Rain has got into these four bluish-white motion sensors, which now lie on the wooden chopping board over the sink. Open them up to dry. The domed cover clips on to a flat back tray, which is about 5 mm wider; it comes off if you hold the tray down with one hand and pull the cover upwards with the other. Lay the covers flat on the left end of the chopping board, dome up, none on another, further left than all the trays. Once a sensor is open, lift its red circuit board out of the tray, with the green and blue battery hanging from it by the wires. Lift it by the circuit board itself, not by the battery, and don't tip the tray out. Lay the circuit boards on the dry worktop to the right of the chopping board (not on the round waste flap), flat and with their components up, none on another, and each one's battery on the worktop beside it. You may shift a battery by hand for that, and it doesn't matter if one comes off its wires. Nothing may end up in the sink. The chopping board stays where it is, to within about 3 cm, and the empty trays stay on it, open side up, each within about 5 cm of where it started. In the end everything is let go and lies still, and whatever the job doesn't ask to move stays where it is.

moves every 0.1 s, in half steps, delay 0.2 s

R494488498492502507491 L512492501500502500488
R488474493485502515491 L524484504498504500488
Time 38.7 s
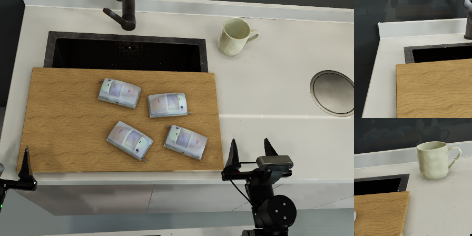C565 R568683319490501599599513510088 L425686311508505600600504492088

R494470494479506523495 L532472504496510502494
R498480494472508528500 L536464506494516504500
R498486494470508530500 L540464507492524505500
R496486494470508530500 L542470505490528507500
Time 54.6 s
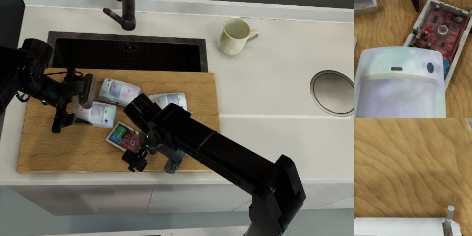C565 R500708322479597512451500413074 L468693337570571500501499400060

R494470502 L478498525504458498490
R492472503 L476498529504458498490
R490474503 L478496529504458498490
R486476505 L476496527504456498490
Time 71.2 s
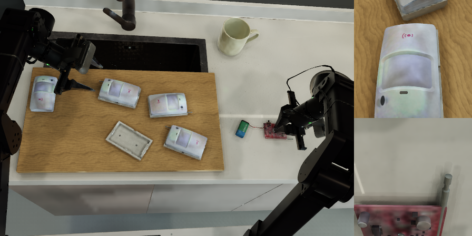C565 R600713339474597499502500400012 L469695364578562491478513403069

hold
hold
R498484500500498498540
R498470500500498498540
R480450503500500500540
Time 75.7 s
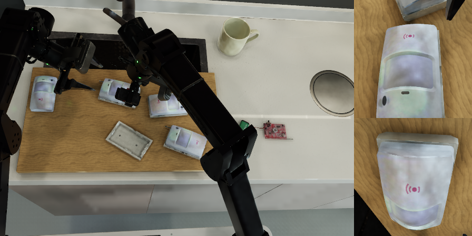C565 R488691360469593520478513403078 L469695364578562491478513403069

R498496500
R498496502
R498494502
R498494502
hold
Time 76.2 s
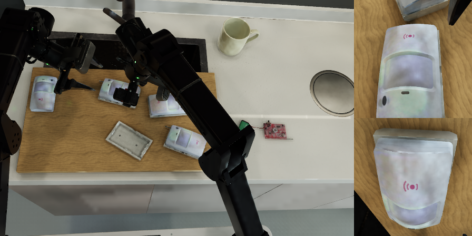C565 R488691360469593520477513404078 L469695364578562491478513403070

hold
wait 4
R516514497496500498500 L516510495496502494507
R532530494494500494500 L535520492493502488507
R536542494489500491500 L549526491489502491500
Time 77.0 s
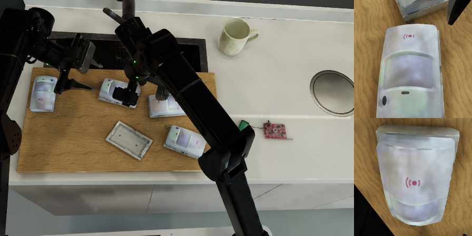C565 R489693359471594518477512403078 L470697363579560489478512403074

R530540500489500491500 L551524491488502495500
R522542497487498489500 L545524491486500497500
R512546495489498491500 L532526494488498501500
R506536496492498494500 L524520498492498501500
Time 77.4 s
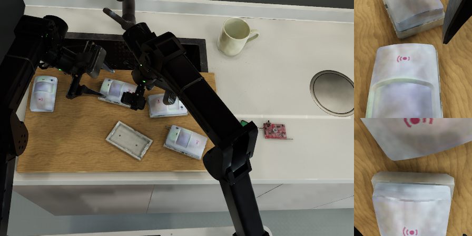C565 R494700359477596513476507403078 L479700361581557484476507403076

R504526500494500496500 L520518497494498502500
R502524500 L518518497494498502500
R504520500496500498500 L514512497494500502500
R502518502496500496500 L514510497
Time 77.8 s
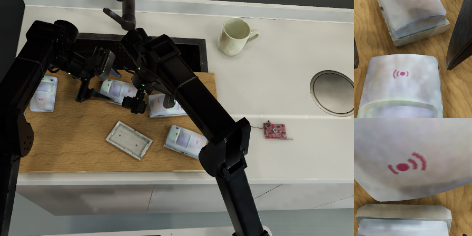C565 R495706358480598508477503403078 L483704361581557483477503403076

R502518502494500496500 L512512497494500504500
R506518498492500494500 L512514497494498504500
R506516496492498496500 L510512497496498504500
R506510496 L506508498
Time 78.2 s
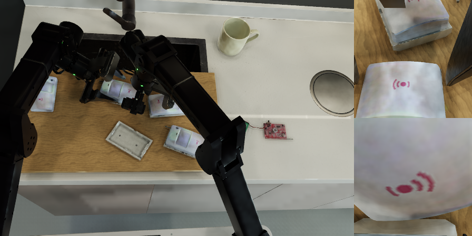C565 R495709359482598505477501403078 L485705360580557481477500403076

R504504498
hold
hold
R502502498
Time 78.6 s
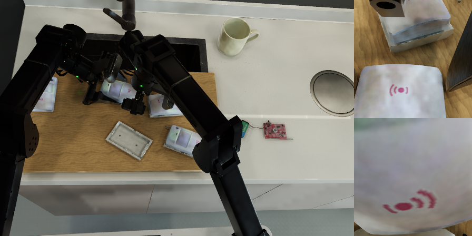C565 R495709359483598504477500403078 L486706360580557481478499403076

hold
hold
hold
hold
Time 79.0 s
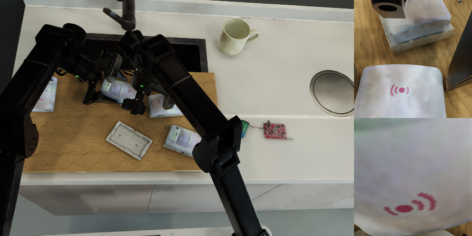C565 R495710358483598504478500403078 L486706360580557482478500402076

hold
R500502500500500500471 L500500500500500500468
R500502500500500500471 L500500500500500500468
R500502500500500500484 L500500500500500500482
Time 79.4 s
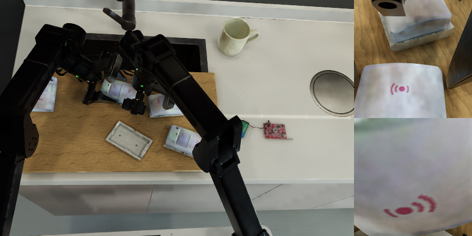C565 R495710358483598503478500403066 L486706360580558482478500402063

R500502500500500500486 L500500500500502500486
R500502500500500500486 L500500500500502500486
R500502498500500498486 L500500500498500498486
hold
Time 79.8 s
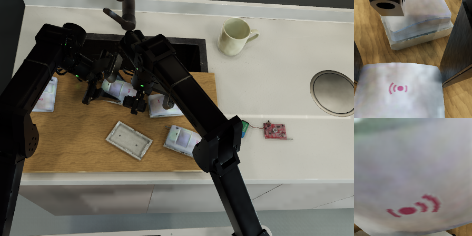C565 R495710359482598504478500403065 L485706360579559482478499402060

hold
hold
hold
hold
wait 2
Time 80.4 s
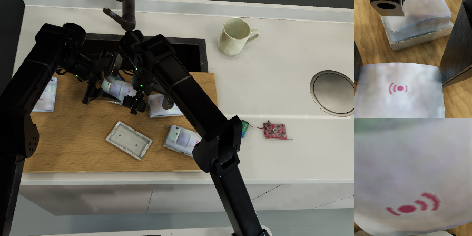C565 R495710359483598504477500403065 L485706360579558481478499403059

hold
hold
hold
L502488498502500498490
